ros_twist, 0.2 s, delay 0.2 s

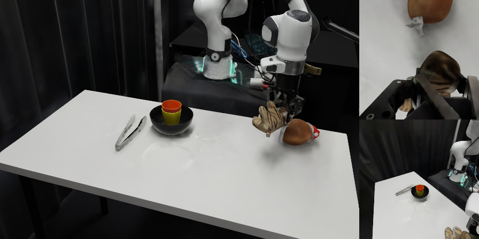R 500 357 158, 0 1 -100, 51 86 1, 53. Camera 1596 388 756, -81 -29 -51, -35 94 1

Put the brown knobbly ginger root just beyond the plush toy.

twist: {linear: {x: 0.012, y: 0.142, z: -0.036}, angular: {x: 0.00, y: 0.00, z: 0.00}}
gripper: {position: 0.014}
